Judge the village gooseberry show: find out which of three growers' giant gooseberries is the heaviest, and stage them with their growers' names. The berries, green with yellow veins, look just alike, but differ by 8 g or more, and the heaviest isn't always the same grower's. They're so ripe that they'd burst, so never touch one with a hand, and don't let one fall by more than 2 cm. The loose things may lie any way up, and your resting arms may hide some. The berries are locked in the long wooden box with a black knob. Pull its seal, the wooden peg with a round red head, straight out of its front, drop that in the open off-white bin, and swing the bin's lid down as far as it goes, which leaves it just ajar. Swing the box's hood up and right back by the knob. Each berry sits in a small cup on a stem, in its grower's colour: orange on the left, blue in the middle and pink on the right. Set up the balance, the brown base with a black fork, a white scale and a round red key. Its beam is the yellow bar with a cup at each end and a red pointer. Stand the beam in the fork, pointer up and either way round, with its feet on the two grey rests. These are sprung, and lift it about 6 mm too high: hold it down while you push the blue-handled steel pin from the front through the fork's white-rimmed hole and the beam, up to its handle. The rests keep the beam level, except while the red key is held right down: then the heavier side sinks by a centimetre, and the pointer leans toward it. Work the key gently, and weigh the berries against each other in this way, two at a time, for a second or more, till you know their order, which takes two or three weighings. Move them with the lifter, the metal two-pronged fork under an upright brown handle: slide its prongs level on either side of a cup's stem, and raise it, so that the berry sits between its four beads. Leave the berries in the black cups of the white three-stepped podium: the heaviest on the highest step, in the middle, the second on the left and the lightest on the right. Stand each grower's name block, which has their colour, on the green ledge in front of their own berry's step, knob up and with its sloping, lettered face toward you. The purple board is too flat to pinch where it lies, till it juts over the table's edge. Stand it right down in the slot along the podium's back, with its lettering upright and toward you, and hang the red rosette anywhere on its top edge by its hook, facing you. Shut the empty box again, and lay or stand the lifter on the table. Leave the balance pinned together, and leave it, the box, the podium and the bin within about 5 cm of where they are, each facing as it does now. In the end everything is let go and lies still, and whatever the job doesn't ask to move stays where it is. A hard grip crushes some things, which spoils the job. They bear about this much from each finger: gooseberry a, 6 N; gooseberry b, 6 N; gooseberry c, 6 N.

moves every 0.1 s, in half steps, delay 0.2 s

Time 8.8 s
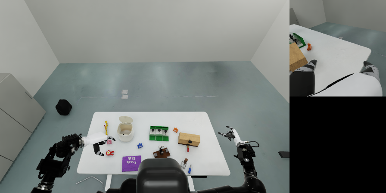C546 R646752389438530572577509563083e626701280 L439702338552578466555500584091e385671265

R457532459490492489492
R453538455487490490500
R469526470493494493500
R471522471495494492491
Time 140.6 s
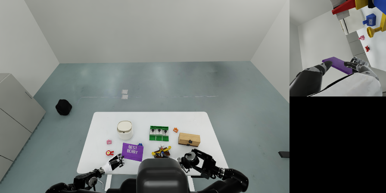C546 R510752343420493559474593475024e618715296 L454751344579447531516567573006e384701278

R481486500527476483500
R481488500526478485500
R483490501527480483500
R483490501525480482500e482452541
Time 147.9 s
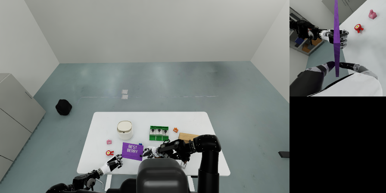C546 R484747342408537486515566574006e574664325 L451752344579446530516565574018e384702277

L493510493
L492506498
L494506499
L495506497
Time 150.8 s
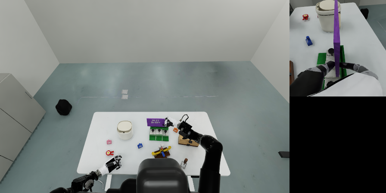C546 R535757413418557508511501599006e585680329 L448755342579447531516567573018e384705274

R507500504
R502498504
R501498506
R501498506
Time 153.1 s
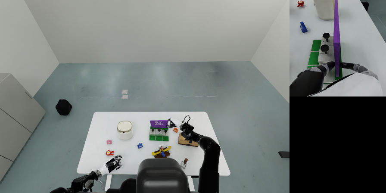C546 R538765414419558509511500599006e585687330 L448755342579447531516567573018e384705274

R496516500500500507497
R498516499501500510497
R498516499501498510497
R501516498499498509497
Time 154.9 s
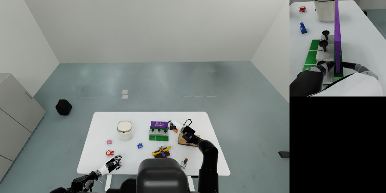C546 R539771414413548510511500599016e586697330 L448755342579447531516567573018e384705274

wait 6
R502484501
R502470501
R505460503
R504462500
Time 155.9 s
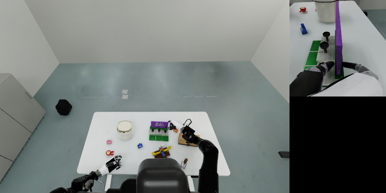C546 R538768414413548509511500599016e586695330 L448755342579447531516567573019e384705274

R504476500
R506492501
R504502500
R504502500
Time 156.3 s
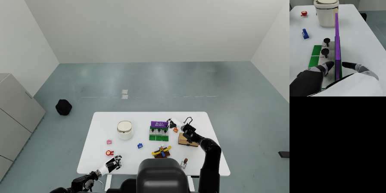C546 R538763414413548510511499599016e587690329 L448755342579447531516567573019e384705274

R504502500
R504500500
R504500500
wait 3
L500502500502504508500e497494501
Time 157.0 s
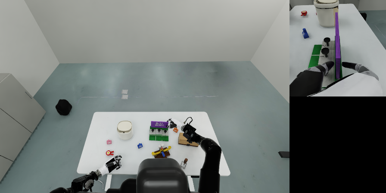C546 R539763414413548510511500599016e587690329 L448755342579447531516567573019e384704274

L498512496506514532500e496476500
L483524497513524562500e491452499
L454534507518528589500e489430498
L413532527524526606500e493418496
L377512551529518614500e498412496
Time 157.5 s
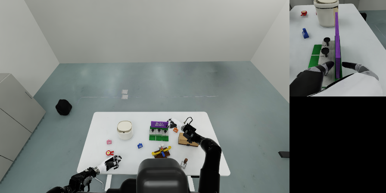C546 R539763414413548510511500599016e587690329 L445761342598483514500564577019e383696273

L358482570534508610500e505412496
L366446577535504596500e509420494
L393428571531500575500e510438495
L435444545522500544500e508460495
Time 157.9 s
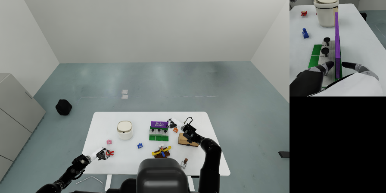C546 R539763414413548510511500599016e587690329 L418758355582556510468530590019e383681272

L477474519508500517500e504484498
L494496501
hold
hold
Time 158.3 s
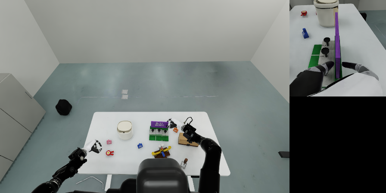C546 R539763414413548510511500599017e587690329 L410751361570570517463515592019e384675272

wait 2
L496512502e496512502
L485550505503496499500e492542509
L483598504502494497500e490576517
L504622505e492594528
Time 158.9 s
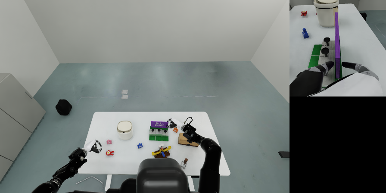C546 R539763414413548510511500599017e587690329 L407756361568571518462514591019e384679273

L525612508502504497500e499590532
L533570511502508497500e503562525
L521526508e503528511
L506502506
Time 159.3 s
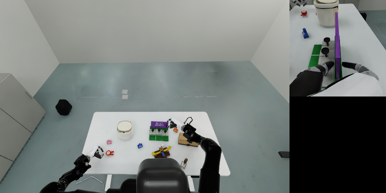C546 R539763414413548510511500599017e587690329 L409778360569570516463515592019e383692277

hold
hold
hold
L499502502500498500538
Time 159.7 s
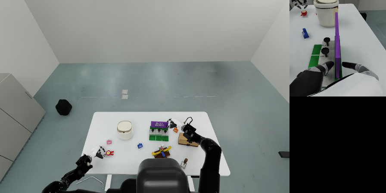C546 R539763414413548510511500599017e587690329 L410779361570570516464515592019e383695278

L500502500500498500538
L500502500500500500519
L500500500500500500505
hold
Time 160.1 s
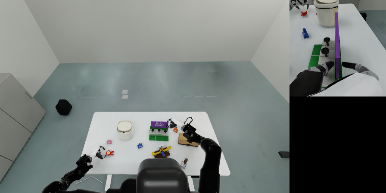C546 R539763414413548510511500599017e587690329 L410779361570570517463515592054e383695278

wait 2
L508506502
L514512504
L521518504
L520518505
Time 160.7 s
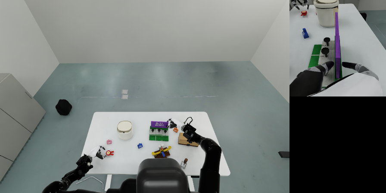C546 R539763414413548510511500599017e587690329 L411780361570570517463514592054e383696278

L518516504500502500500
L511510505
L507506504
L505506503
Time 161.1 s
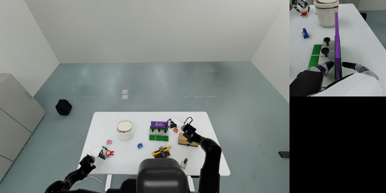C546 R539763414413548510511500599017e587690329 L414783362570570516464515592054e384699279

L503506502500500500460
L502502501500500500460
L500500500500500500463
L500500500500500500463
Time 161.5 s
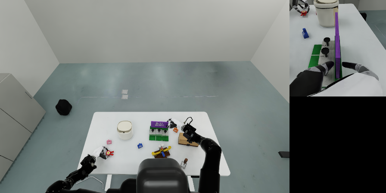C546 R539763414413548510511500599017e587690329 L415784362570570516464515592040e384700280

L500500500500500500463
L500492500
L500484500
L499474502
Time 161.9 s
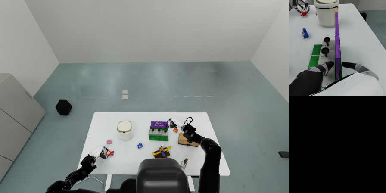C546 R539763414413548510511500599017e587690329 L415783362570570516464515592040e384700280

L499470502
L499468502
L497480501
L497484501
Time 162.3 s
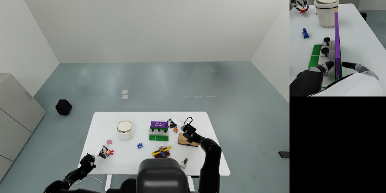C546 R539763414413548510511500599017e587690329 L415779362570569516464515592040e383697279

L500482500
L499486502
L497494501
hold
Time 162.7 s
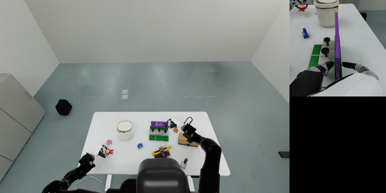C546 R539763414413548510511500599017e587690329 L415775362570570516464515592040e383694278

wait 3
L523488516506506499490e501508506
L585454557521520496490e506528525
L665402599543534496490e516550550
L729338620562544491490e530562577
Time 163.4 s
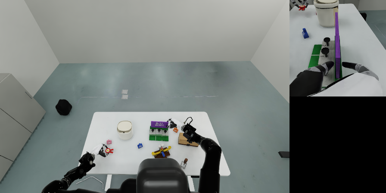C546 R539763414413548510511500599017e587690329 L421772367571569516469509595040e384697281

L657382573541530490490e523538554
L667350553548530490490e533532565
L709284546572536490490e552534588
L661332524551530486490e539522566
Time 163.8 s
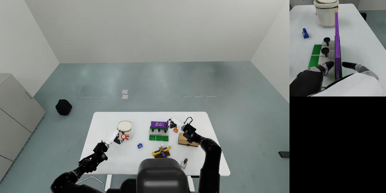C546 R539763414413548510511500599017e587690329 L452748383577561521490479597040e388704291

L635348494542524488490e542512561
L632328480551522489490e547508564
L615348470543522487490e541504551
L547442484515510495490e520502524
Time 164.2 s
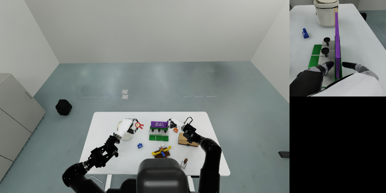C546 R539763414413548510511500599017e587690329 L488706385586544527507438579040e396708304

L512486496
hold
hold
hold
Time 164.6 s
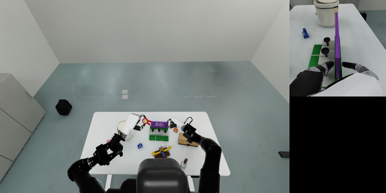C546 R539763414413548510511500599017e587690329 L494699383588540526509433574040e400709309

hold
L502506504e503502502
L509520512501498506490e508502510
L517540522503498511490e517500518
L527554528502498515490e525498527
L536568534505498522490e535496535
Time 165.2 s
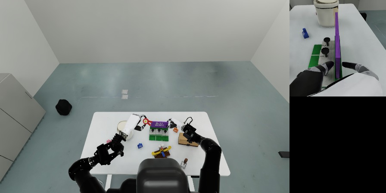C546 R539763414413548510511500599017e587690329 L496704385586544527511434574040e402709312

L542578535508500529490e543494541
L546584535512502533490e551490543
L547586534518506539490e559486546
L548582532526508546490e564480544
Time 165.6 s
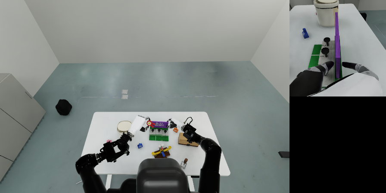C546 R539763414413548510511500599017e587690329 L503723392574560529525434571040e410707319

L545574530532512550490e568476542
L541558532537516551490e570472538
L533542534541518551490e572468532
L531526533544520551490e570466527
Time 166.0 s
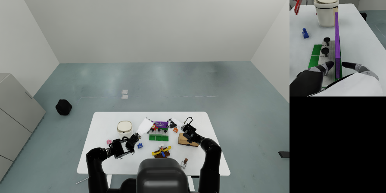C546 R539763414413548510511500599017e587690329 L511743398550577539555437554040e423703326

L527508536545520549490e567468520
L526494535544522543490e562470514
L523486531540520538490e555472510
L521480527535516531490e545478507
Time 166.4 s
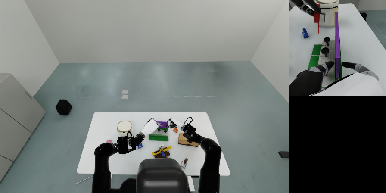C546 R539763414413548510511500599017e587690329 L514748403530578555580448529040e434698331

L519478519526514523490e533482504
L512484512515508514490e520490503
L507492504507504504490e509496501
hold
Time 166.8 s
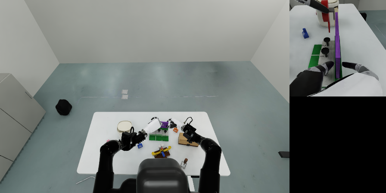C546 R539763414413548510511500599017e587690329 L518746408521570568592462510040e442694332

hold
hold
hold
hold
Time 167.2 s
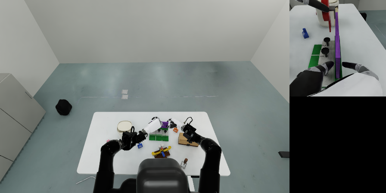C546 R539763414413548510511500599017e587690329 L518745408521569570592463508040e443693332

hold
L500502504
L500502507
L499506509
L501504510
L502504508
L501504506
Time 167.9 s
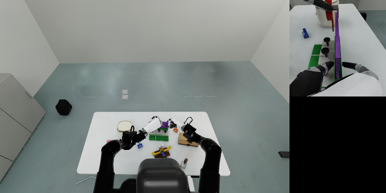C546 R539763414413548510511500599017e587690329 L518745410521568570593463508040e444694332

L501506503
L500506500
L501510498
L501512498
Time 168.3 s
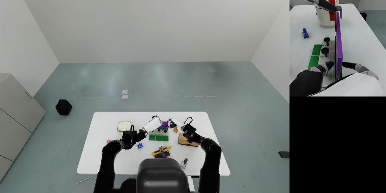C546 R539763414413548510511500599017e587690329 L518746411521568570593463508040e445695332

L499512497
L498508499
L500508500
L500510500
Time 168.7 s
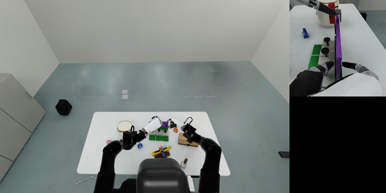C546 R539763414413548510511500599017e587690329 L518747411521568570592463508040e445697332

L501512498
L498512499
L498512499
L500510500
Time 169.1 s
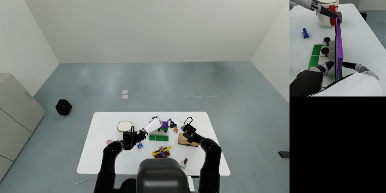C546 R539763414413548510511500599017e587690329 L518749411521568570592463508040e446698332

L501510498
L499510497
L500512496
L499512497
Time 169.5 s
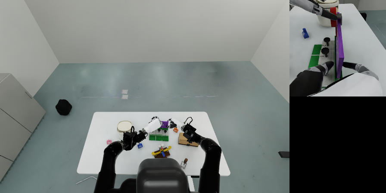C546 R539763414413548510511500599017e587690329 L518750412522568570592462508040e446699332

L500506500500500500517
L500504500502500501517
L501504498500500500513
L498504499500500500505
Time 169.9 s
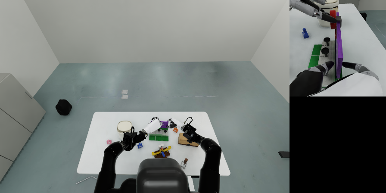C546 R539763414413548510511500599017e587690329 L518751411521568570592463508046e447700332

hold
hold
hold
hold
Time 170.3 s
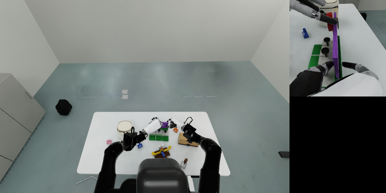C546 R539763414413548510511500599017e587690329 L518751411522568570592463508048e446699332

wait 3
L498492492
L496484483
L497482486
L494480487
L493478484
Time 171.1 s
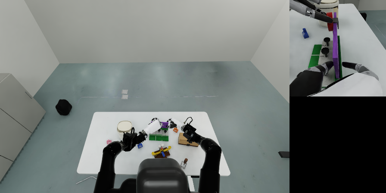C546 R539763414413548510511500599017e587690329 L518750409522568570592463508048e444697332

L496480488
L498488496
L500496500
hold
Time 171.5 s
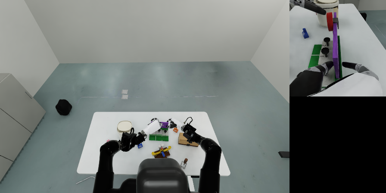C546 R539763414413548510511500599017e587690329 L517747406522568570592463508048e442693332

hold
L500486500
L500474500
L500476500
L500476500
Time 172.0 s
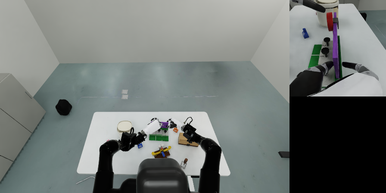C546 R539763414413548510511500599017e587690329 L517745406521568570592463508048e441691332

L501472498
L502466501
L502468501
L500468500
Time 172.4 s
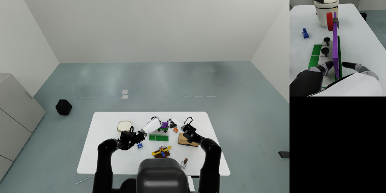C546 R539763414413548510511500599017e587690329 L517740406521568570592463508048e440687332

L500476500
L500476500
L501474498
L502476501
